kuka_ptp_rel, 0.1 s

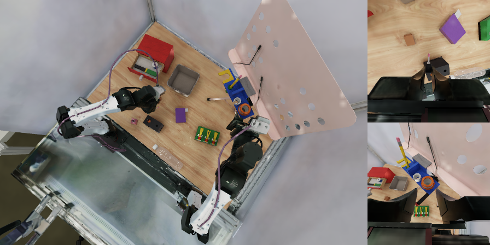R joints 7 83 107 -38 -10 -2, 410 -226 434, 93 28 -25, 29 -96 0, 53. L joints -27 78 63 -49 1 -19, 257 160 135, 39 -22 -90, -18 -97 16, 15. Camera 170 -107 1087, 13 8 -99, 60 -80 1

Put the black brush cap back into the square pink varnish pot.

R: GRIP(51.6)
L: PTP_REL {A1 1.60, A2 0.85, A3 0.46, A4 -3.02, A5 0.68, A6 -0.40}
L: GRIP(0.0)
